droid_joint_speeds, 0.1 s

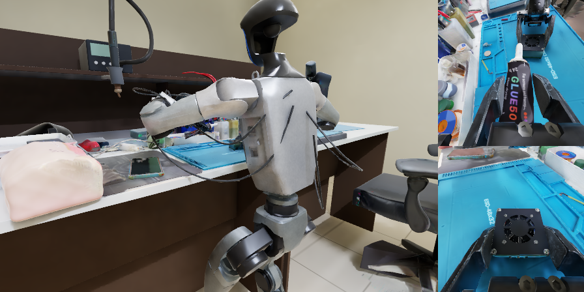R joints -2 -62 6 -37 44 31 38, 220 -84 25, 32 80 -51, 92 -38 -2, 62. L joints -59 57 -37 -2 -37 19 -73, 281 34 84, -8 -85 -53, -97 18 -15, 37. Camera -399 493 191, 77 -60 -21, -61 -79 0

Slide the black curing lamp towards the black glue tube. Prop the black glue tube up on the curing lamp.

[-0.02, -0.01, 0.01, -0.02, 0.00, 0.03, -0.03, 0.03, 0.00, 0.00, 0.00, 0.00, 0.00, 0.00, 0.00, 0.64]
